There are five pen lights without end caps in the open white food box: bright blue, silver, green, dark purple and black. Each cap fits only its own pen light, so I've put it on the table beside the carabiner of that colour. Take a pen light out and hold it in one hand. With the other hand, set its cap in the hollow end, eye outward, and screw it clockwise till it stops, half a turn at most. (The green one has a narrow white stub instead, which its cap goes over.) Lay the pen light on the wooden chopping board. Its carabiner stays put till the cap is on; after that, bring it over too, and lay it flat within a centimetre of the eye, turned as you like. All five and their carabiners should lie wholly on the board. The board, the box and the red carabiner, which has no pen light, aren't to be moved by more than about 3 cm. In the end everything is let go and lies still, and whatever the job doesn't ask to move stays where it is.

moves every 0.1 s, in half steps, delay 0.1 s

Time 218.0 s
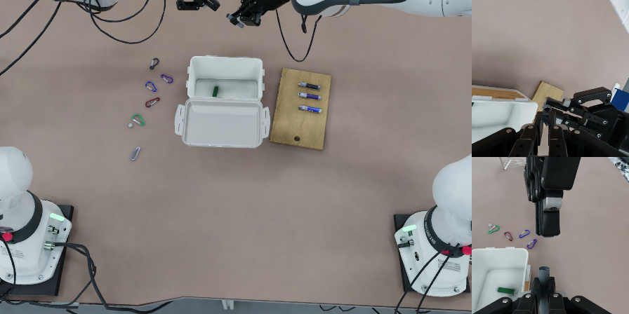C566 R496727459428570501502500600012e630651386 L487716460571570499566433534011e367630376

R503506503 L493498495
R501506504 L493498495
R500504503 L493500495
L495500494
L495502494
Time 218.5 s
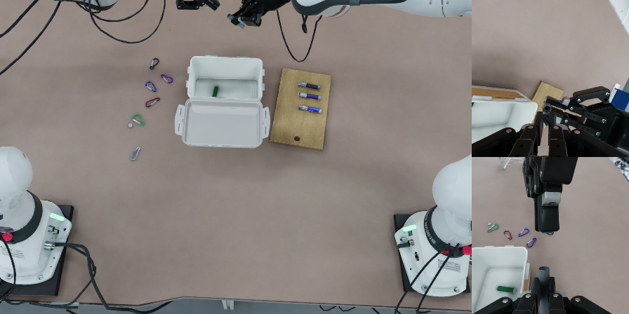C566 R497728459429570502502500600012e630651385 L487715460571570499566433533011e367630376

L495504494
L496504496
L499504496
L500502497
hold
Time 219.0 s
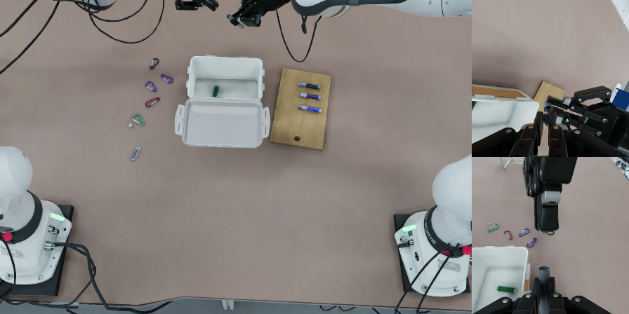C566 R496728459429570501502500600012e630651385 L486715460571571499567434534011e367630376

hold
R500498503
hold
L500500500482482500490
L500500500462464499490
L500500500448448501490
L503500500441440499490
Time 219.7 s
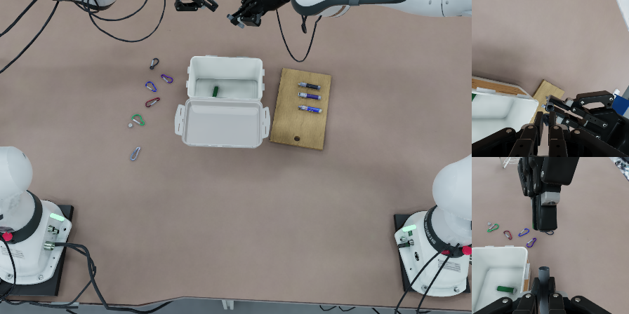C566 R497728459429570502502500600012e629651385 L485716460570571498562440551011e368629375

L520504496449448500490
L532506491460460498490
L537510491470470497490
L536510495478476496490
L532510503480478496490
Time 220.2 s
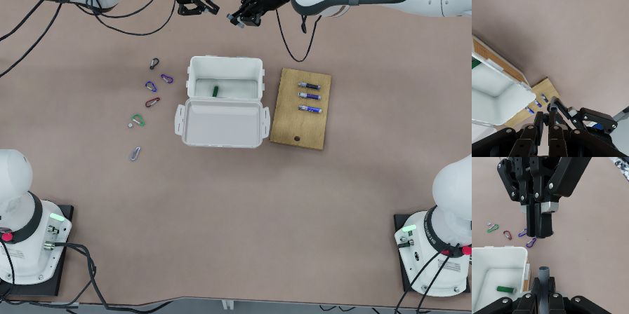C566 R497728459429570502502500600012e629651385 L487718457569572497546458578011e371629374

L529510509482478495490
L532508512483478493490
L533506513481474493490
L535508515475468493490
L532504515481474493490
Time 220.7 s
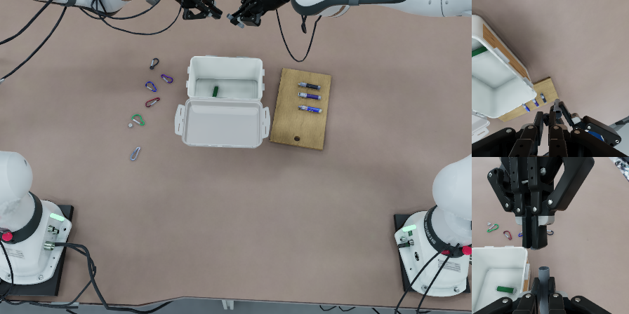C566 R497728459429570502502500600012e629651385 L489721456569573498536469588011e373629374

L527500516489484494490
L525496516495490494490
L525496516496494493490
L523496514499494493490
L523496514499496493490
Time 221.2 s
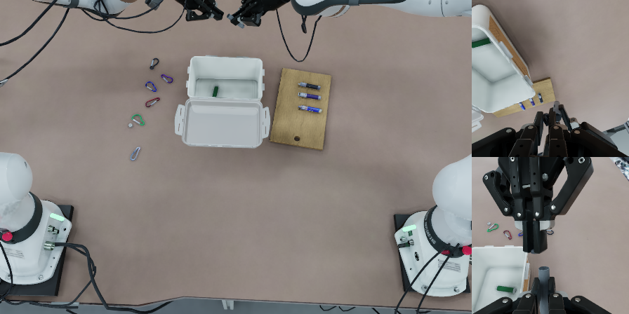C566 R497728459429570502502500600012e629651385 L490721457569573498530474592011e374629374

L522498513500498494490
L518500508
L511504506
L507506505
L504508502
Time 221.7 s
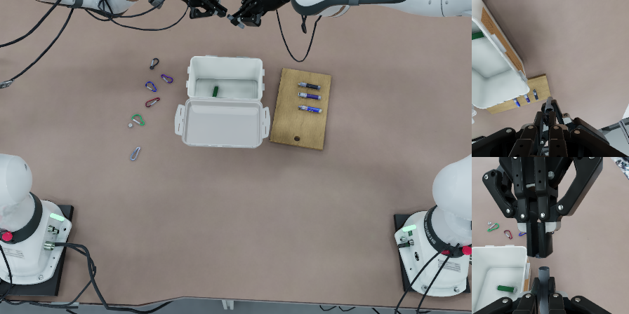C566 R497728459429571501502500600012e629651385 L492720458570572500528473592011e376630375

L503506500
L501504499
hold
hold
L496496498
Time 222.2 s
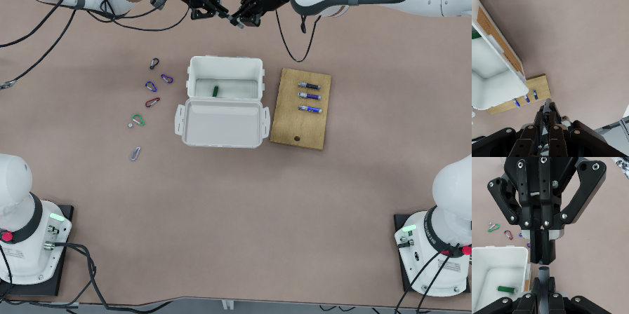C566 R496728459429571501501500600012e629651385 L493721459571571499529473592011e376631376

L497496497
L497496497
L497498497
L497498497
L497498497
L497498497
L497498497
L497498497
L497498497
L497500497
L502504496
L506510498
L511516498
L516520497
L521526497
L523528496
L524528497
L523528496533534501490
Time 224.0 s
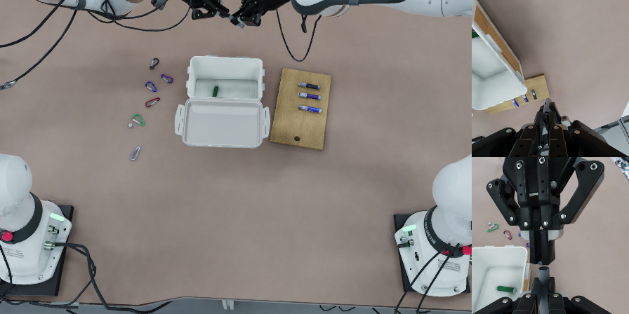C566 R497728459429571501502500600012e629651385 L493722459571571500528472592011e376631377

R497498500 L523528496564568500490
R494496500 L523528496591594500490
R493496498 L522528494601606499490
R490494498 L522528494605610501490
R490494498 L520528493606612499490
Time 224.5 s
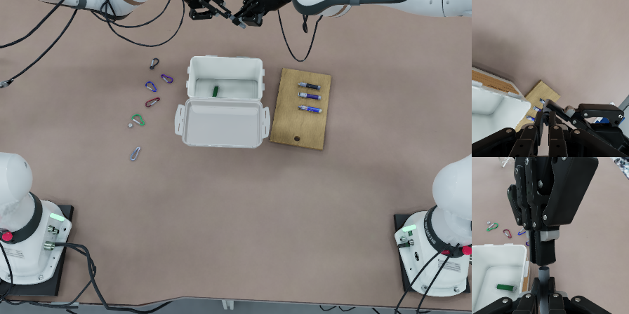C566 R498729460429571501503501600012e630651386 L494722459570571500565436540011e373634379

R489494496 L522530494608612498490
R490494498 L522528494608614498490
R490496498 L522526494609614497490
R490496498 L522526494608612495490
R490496498 L522526494608612495490
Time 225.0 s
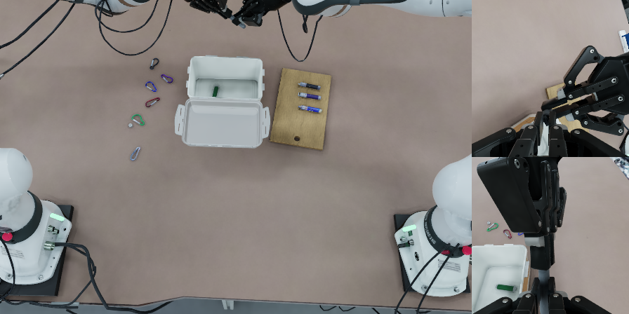C566 R498728460429570501503500600012e630651386 L495723459569572499559443442011e367639385

R492496497 L520524493608612495490
R492496497 L520526493608614495490
R490496495 L500500500500500500490
R490496495 L500500500500500500490
R492496494 L500500500486484502490
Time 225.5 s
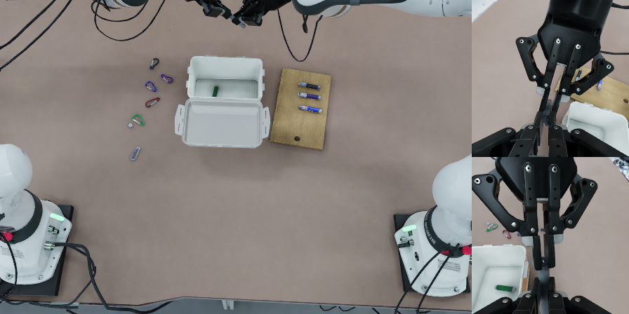C566 R498728460429570502503500600012e630651386 L495723460569572499520480404011e361644389

R492498494 L501502499490488504490
R493500493 L501504499494492502490
R493502493 L502506496494494502490
R493504493 L502508496494494502490
R495504491 L502508496494496502490
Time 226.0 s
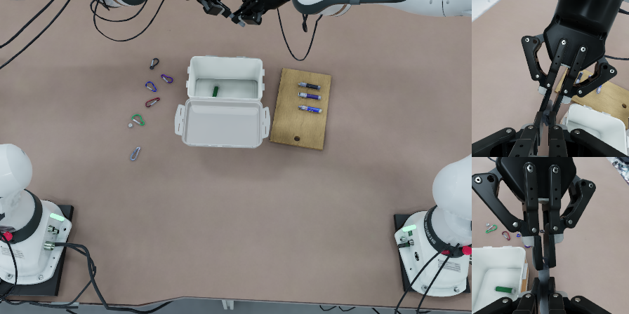C566 R497727460429570502503500600012e630651386 L494722460569572500523478405011e361644388

R495504491 L502508496504504502490
R495504491 L502508496513514502490
R495504491 L502508496521522503490
R495504491 L503508495527528503490
R496506493 L504510496530530503490
R496506493 L504512496531530502490
R499508493 L500500500500500500490
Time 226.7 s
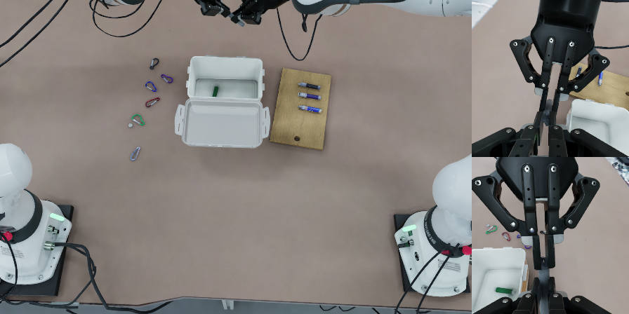C566 R497727460428570502503500600012e630651386 L494722460568573500508493401011e360644388

R499508493 L500500500500500500490
R500508494
R502510496
R503510495 L504502502
R504510496 L505502503
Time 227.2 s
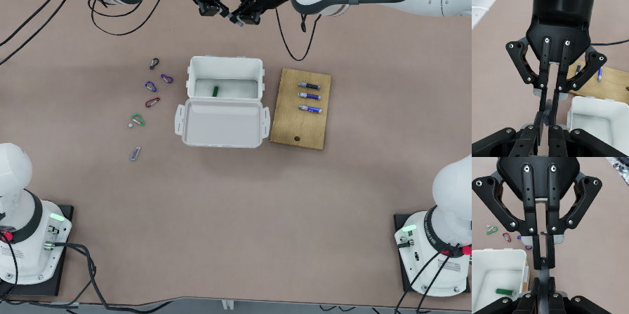C566 R496727460428570502502500600012e629651386 L493721459568573500508493401011e359644388

R504510496 L501498501
R504510496 L499494501
R504510496 L496492501500498500521
R504510496 L494490502500498500521
R506510498 L486478505500498500521
R508508503 L477472504500498500512
R534520494499502490490 L467474502
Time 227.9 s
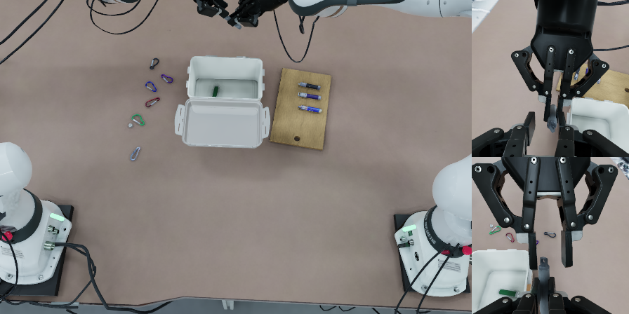C566 R494727458429570500501500600012e629651385 L493718460570572501508493401032e358643388

R557530477498504483490 L462478499
R572540458499506477490 L459482493
R569528460500506479490 L467492489500502506500
R578526455500508476490 L457516469495496512500
R582526454502510475490 L443542451490492519500
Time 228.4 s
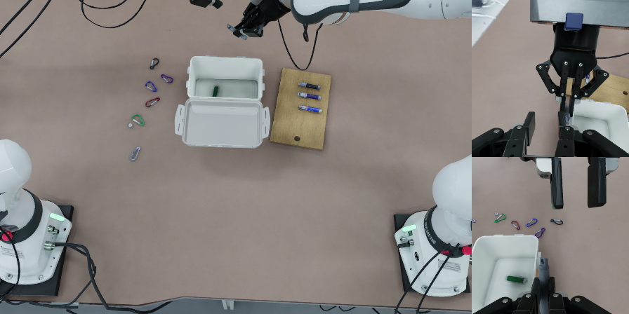C566 R500735452433575498500503600012e630648384 L488713461571571501509493401032e354641386

R591532449502510472490 L433560436486486523500
R577524461503510476490 L439550447487486522500
R580526461504512475490 L435550445487482522500
R583528458503512473490 L432550448487478522500
R588534451503512470490 L427554442486476523500
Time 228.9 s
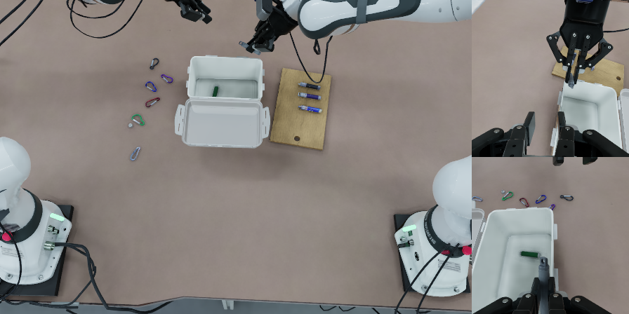C566 R510741443443582496502506600012e632641378 L479721453563577499514486402032e351636381

R576524465506512476490 L438544454490480519500
R579524462507512475490 L435544454490478519500
R583524461507512475490 L433546452490476522500
R591532454506512471490 L428554446489474523500
R578522468507510475490 L439542458492478521500
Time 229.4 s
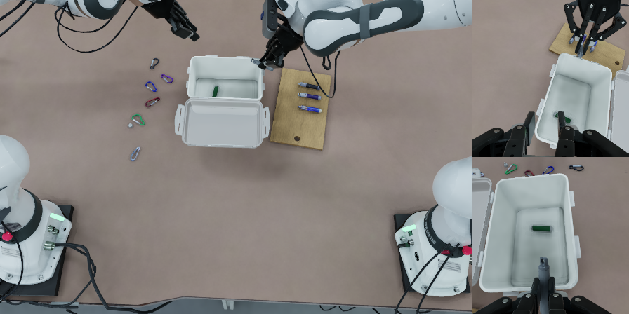C566 R520749433453588496505508600012e631635373 L470730443555583498525481405032e351630374

R578522468507510475490 L436542458494476521500
R580524467509510474490 L433544458494474521500
R587530460509512474490 L427550450493472522500
R574522469509510476490 L437540462494476521500
R576522468510510475490 L434542462494476521500
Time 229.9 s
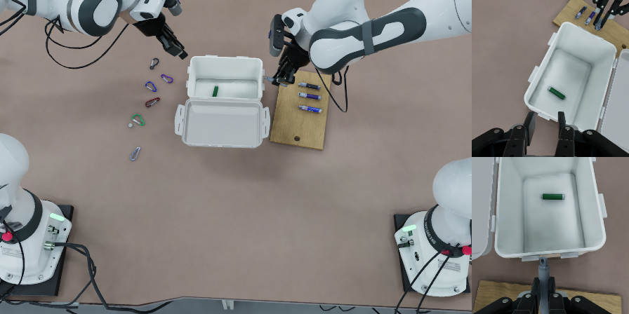C566 R530756423464593495508509599012e629629367 L460738435547588498537478410032e353624367

R577522466512510474490 L433542461496474522500e532462445
R580526461510510472490 L426548456496472522500
R567518473511508477490 L438536467497476518500
R567516473511508477490 L434540465499476520500
R568518472513510475490 L433542463499474523500
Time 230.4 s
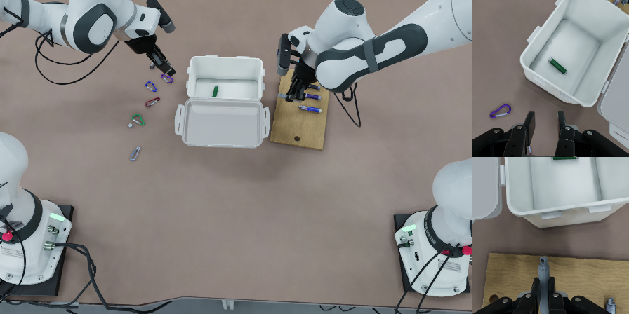C566 R540763415475597494511509599012e626626362 L451746426538592497548478415032e356620361

R574522466513510472490 L426548456497472524500
R561514475513508478490 L440536468500476521500
R554506482513508478490 L435536469503476521500
R549502489511508477490 L430538469501474523500
R550504490512510474490 L424546463500472524500
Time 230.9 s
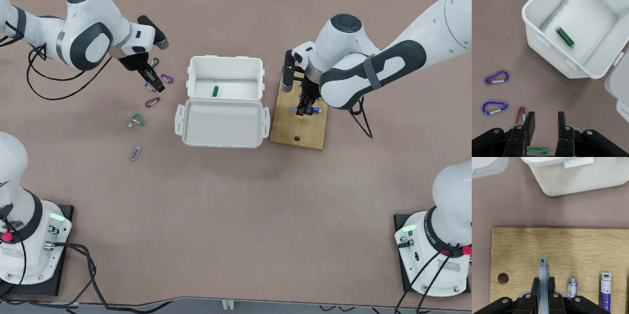C566 R548769408486599495515507599012e623624358 L442754418529596497559479422032e360617356

R543498494510508478490 L436536473502476520500
R537502497510506481490 L435538475504476520500
R533504501511504482490 L435540472504474520500
R534510502509506484490 L431544465504472523500
R530506503509504486490 L443534475504478520500
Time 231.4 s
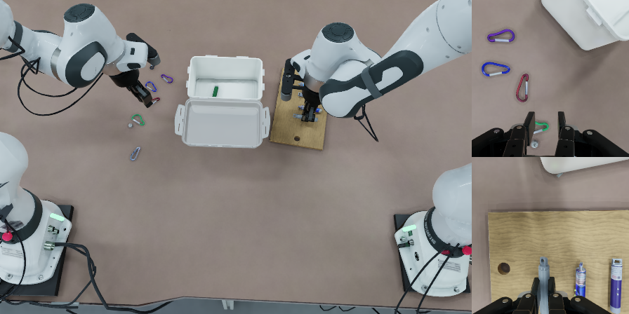C566 R552772405496600496517504598012e620623357 L432763409520598496570483431032e364615352

R521504506508504491490 L446530478507478523500
R518504508507504493490 L450524486508478525500
R514504509507504493490 L454522487508476525500
R512504511507504496490 L464514492509482519500
R508504509506502498490 L468512497509482516500
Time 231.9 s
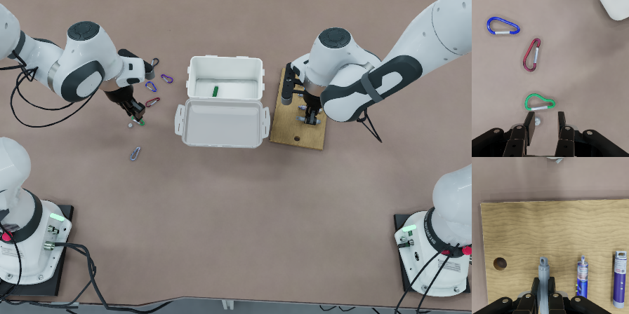C566 R554774404499600498518503598012e618624357 L424769403509600496580490441032e369615351

R507504507506502498490 L470510500509482516500
R505504509506502498490 L473510503509482516500
R504504507504502499490 L479508503508486515500
R502502509504504499490 L486508505508492512500
R502502509506504500490 L488510505507494507500
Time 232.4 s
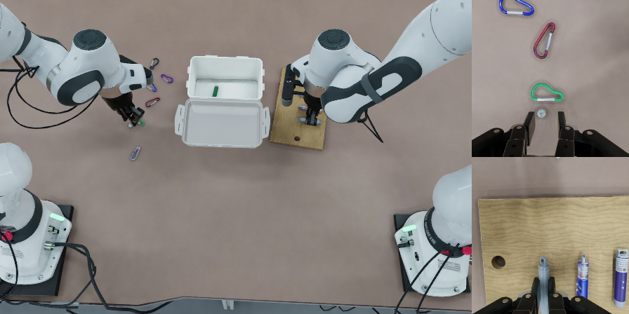C566 R555775404500600497518503598012e618624358 L421772401502600498585497447032e370615352

R504500510506504500490 L490514506505496506500
R502500511506502500490 L493516507
R499498508 L497514505
R500498506 L502512506
L505508506
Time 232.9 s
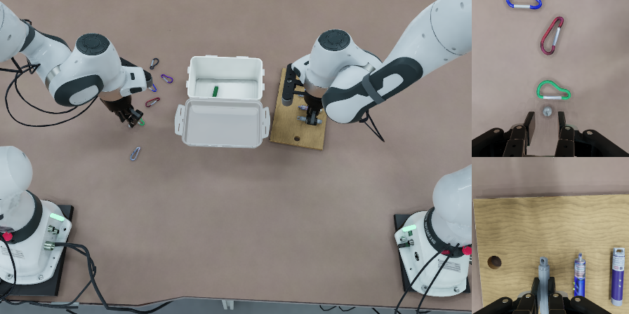C566 R555775405500600499519501598012e618624358 L419774401499600499585501448032e371616353

L507506507
L508504509
L508504509
L507504507
L508502506
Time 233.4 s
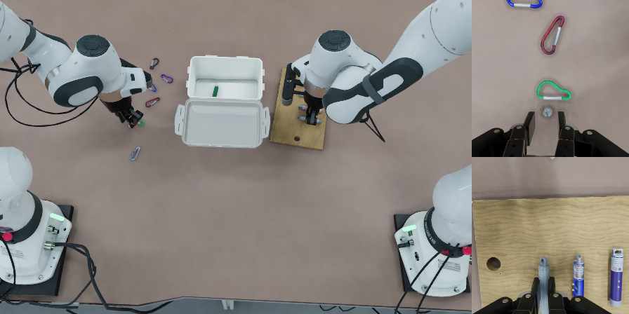C566 R555775405499600500519500598012e618624358 L419774401499600500586501448032e371616353

L505500506
L504500504
hold
hold
hold
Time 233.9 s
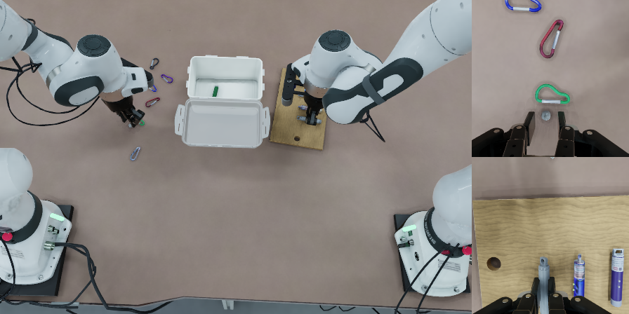C566 R555775405499600500519500598012e618624358 L420775402500600501586500449032e371616355

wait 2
R501502501 L496504498
R501506501 L493508498499502501500
R500508500 L493516498
R499508499 L497522497
R497508497 L500522497
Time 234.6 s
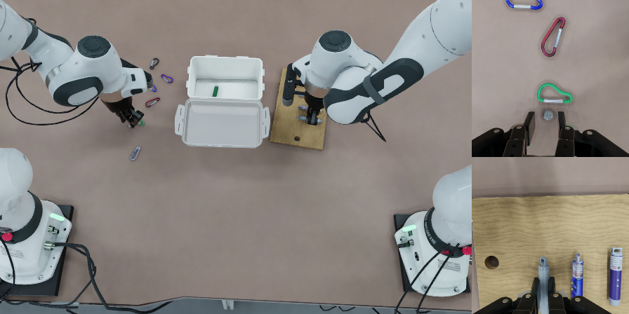C566 R556776406500600500519500598012e618624358 L419776402499600501585502448032e371617356

R496508498 L506518498
R496510498 L507512499
R496510498 L504508502
R495510497500502500514 L503504503
R495510497499502501510 L503502503
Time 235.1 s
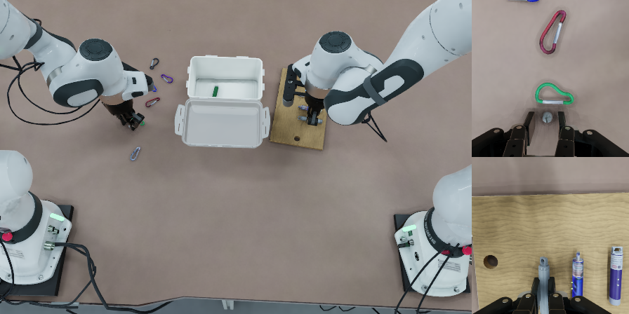C566 R556776406500600501519499598012e617624358 L419779401499600500585501448032e371619359

R493508498497502500510
R493508498 L504500502
R493508498 L504500502
R493508498
R494508500
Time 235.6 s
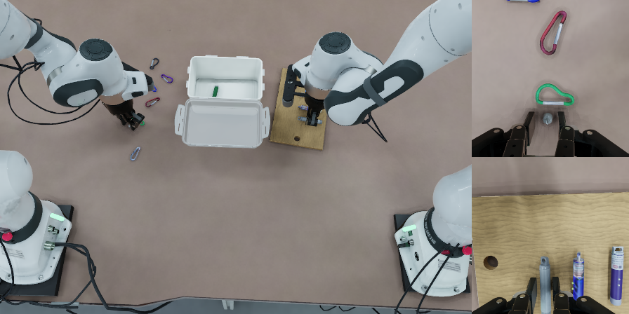C566 R556776405500600501519499598022e617624358 L419779402499600500585501448032e371619359

R496506501
R497504503
R496502504
R497502503
hold
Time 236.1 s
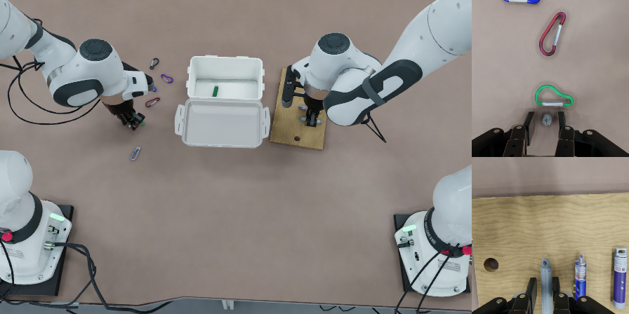C566 R555777405500600500520500598022e617625359 L419779402499600500585501448032e371619360

hold
hold
R501482499
R500462497
R499432499
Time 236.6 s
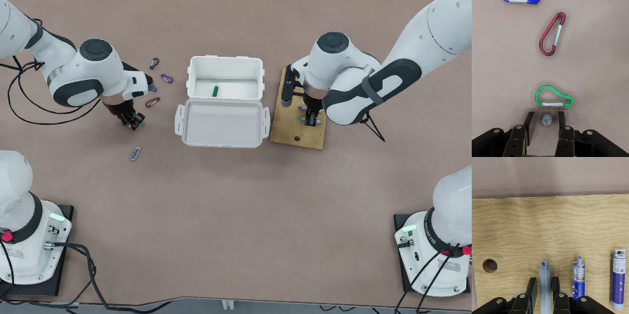C566 R555777406500600500520500598022e617624358 L419779402499600500585500448032e371619360

R499404499
R507382502
R518400503506496498500
R504408507507486496500
R487418509506476498500
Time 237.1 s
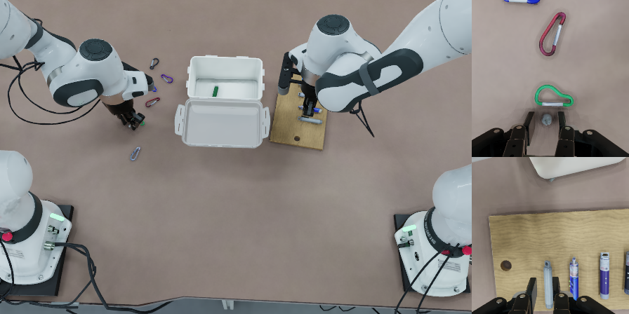C566 R551763407499600499520501598022e619620351 L419779402499600500585500448032e371619360

R481434506504474499500
R462440515503468500500
R449446521501460501500
R458458519501466501500
R443462521500462503500
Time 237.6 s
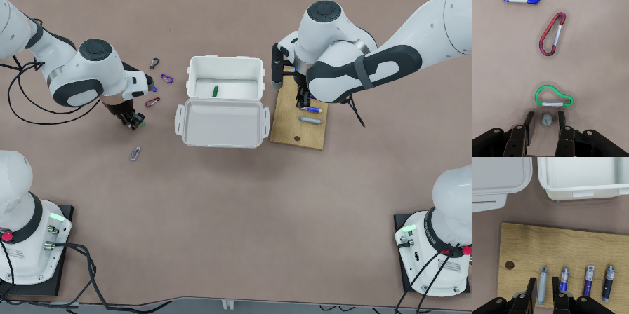C566 R544753410500600501502499600022e617619348 L419779402499600500585500448032e371619360

R432466523500456503500
R442476519500462503500
R433478524500458503500
R426482528500454503500
R439486525500462503500
